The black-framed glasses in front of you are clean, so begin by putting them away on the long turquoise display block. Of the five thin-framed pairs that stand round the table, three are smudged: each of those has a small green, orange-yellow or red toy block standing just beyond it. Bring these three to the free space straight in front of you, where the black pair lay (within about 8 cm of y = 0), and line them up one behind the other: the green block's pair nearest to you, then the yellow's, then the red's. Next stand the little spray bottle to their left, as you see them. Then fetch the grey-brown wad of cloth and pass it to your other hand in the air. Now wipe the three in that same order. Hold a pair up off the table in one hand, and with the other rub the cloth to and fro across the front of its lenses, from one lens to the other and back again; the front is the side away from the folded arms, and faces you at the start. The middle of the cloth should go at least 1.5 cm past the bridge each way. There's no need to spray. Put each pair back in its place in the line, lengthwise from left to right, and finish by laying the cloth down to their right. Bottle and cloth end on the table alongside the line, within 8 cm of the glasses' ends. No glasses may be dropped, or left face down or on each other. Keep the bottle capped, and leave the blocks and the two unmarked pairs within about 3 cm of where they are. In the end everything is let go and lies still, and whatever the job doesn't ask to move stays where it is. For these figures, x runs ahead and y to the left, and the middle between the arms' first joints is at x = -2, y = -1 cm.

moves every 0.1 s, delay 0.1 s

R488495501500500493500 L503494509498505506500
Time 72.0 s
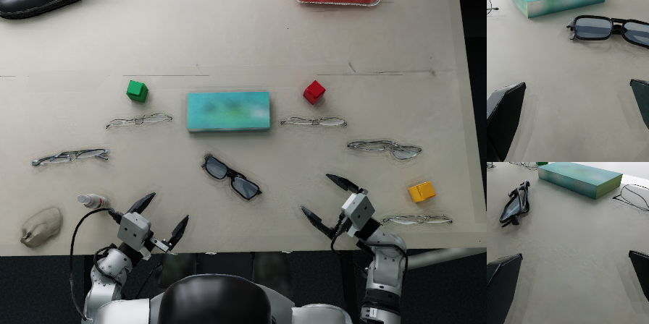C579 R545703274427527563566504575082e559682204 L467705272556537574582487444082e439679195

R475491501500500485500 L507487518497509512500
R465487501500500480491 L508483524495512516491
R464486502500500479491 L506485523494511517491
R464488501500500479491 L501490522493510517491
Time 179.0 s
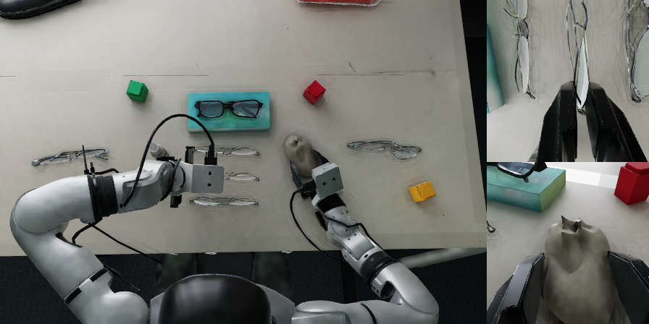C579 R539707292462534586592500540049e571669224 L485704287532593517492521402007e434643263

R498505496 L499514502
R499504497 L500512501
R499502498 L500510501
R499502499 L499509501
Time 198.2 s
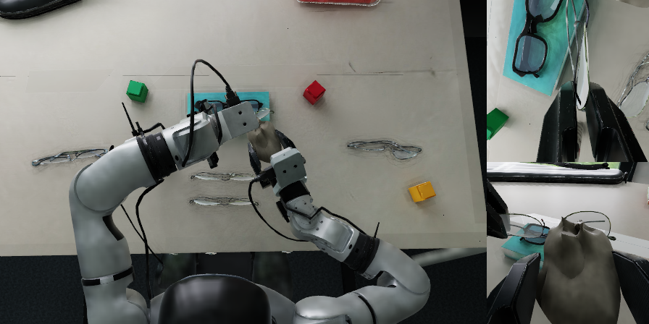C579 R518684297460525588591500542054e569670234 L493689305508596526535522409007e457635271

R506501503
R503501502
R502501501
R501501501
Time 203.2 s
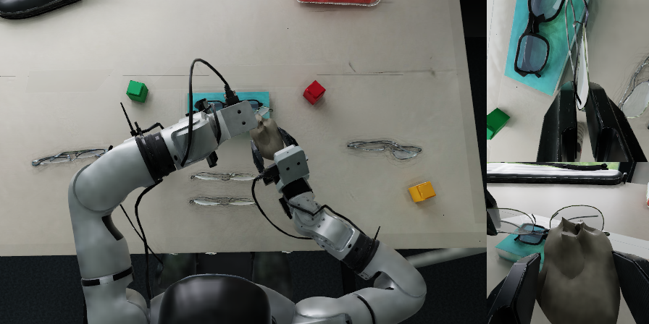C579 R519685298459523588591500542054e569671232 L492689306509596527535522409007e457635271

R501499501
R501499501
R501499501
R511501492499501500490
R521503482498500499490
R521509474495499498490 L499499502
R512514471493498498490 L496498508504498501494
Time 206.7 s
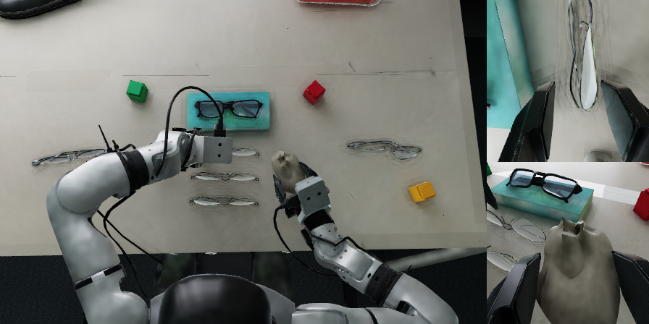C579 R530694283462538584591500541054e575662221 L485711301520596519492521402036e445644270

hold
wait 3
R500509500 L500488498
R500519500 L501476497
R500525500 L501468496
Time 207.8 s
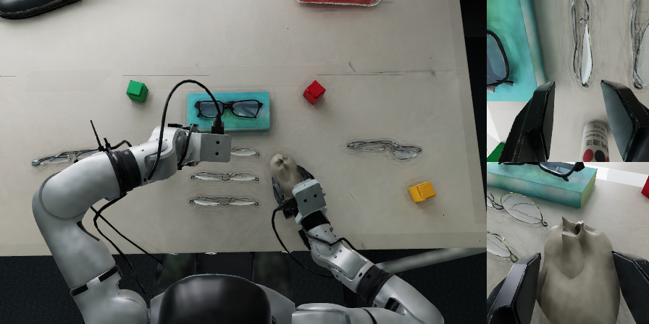C579 R530703283463539584591500541054e572668220 L484701300518596519491521403036e444637268

R499510500 L502483499
R499508500 L502486499
R499506500 L502488499
R499505500 L502489499
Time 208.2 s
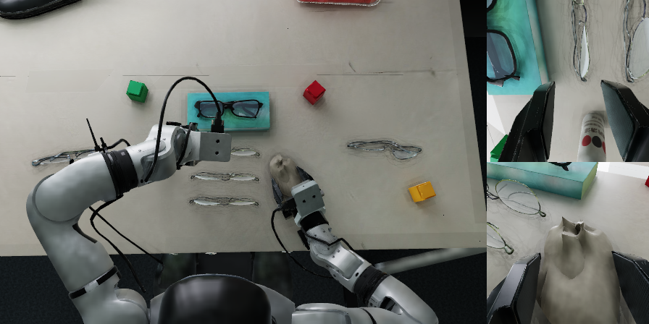C579 R530707283463539584591499541054e571671219 L484696300518597519491520403036e443635267

R499506500 L502492500
R499507500 L502494500
R499507500 L502495501
R499504500500500501519 L502495501
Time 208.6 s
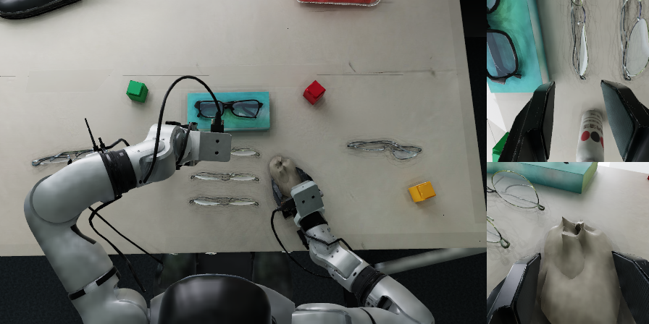C579 R530709283463539584591499541054e570672219 L484695299518597518491520402036e443634267

R499502500500500501519 L502496501
R499501500500500501512 L502496501
R499501500 L501497501
L501498501
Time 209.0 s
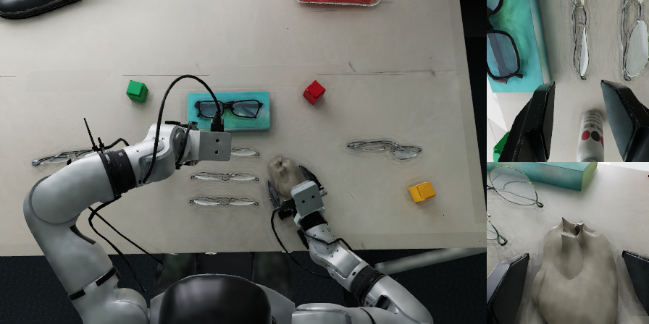C579 R530710283463539584591499541071e570672219 L484694299519596519492520402036e443633267

R498500499
hold
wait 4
R502480494
R505461489
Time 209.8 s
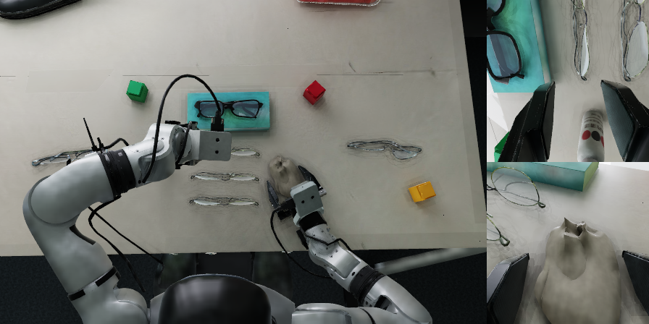C579 R530709282462539584591500541071e571671219 L485694299519596519492521402036e443633267

R506446487
R504442489
R501460494
R498479500501501503500
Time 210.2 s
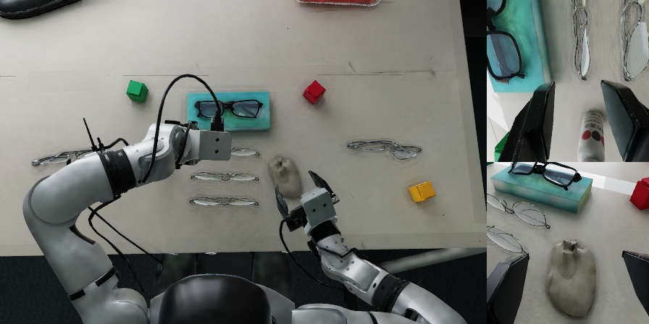C579 R532693277462540583591498542071e576656218 L485694299519596519492521402036e443633267

R499493503
R501498502
R502499501
R502500501
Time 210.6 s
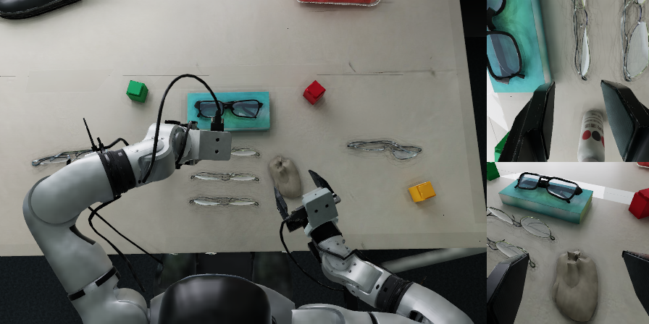C579 R531690277462539584591501541071e576653219 L485694299519596519492521402036e443633267

hold
hold
hold
hold
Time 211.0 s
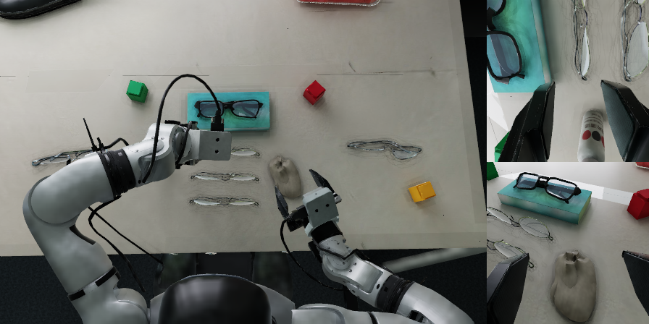C579 R532690277462539584591500541071e576652219 L485694299519596519492521402036e443633267

hold
hold
hold
hold
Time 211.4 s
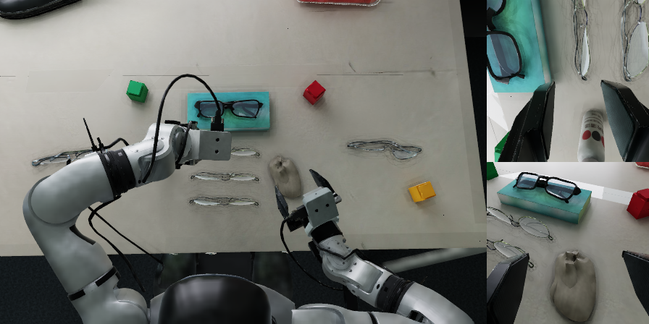C579 R532690277462539584591500541071e576652219 L485694299519596519492521402036e443633267

hold
hold
hold
hold
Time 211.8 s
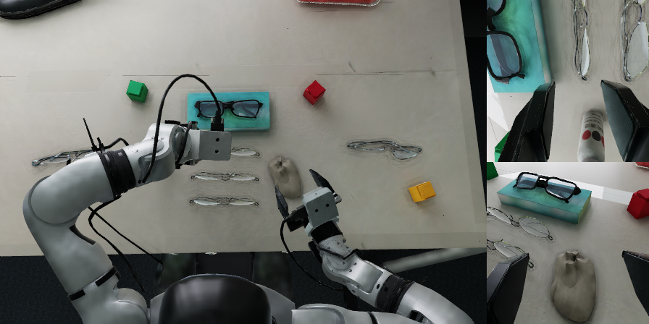C579 R532690278462539584591500541071e576652219 L485694299519596519492521402036e443633267

hold
hold
hold
hold
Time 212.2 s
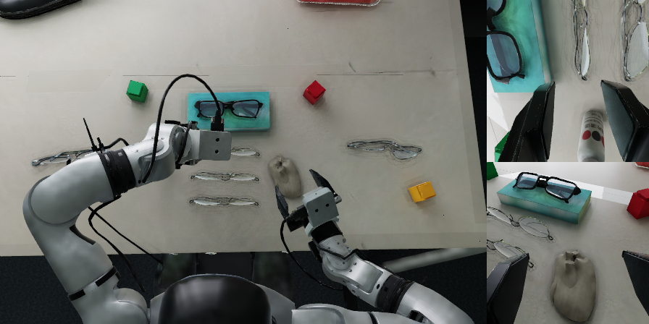C579 R532690278462539584591500541071e576652219 L485694299519596519492521402036e443633267

done
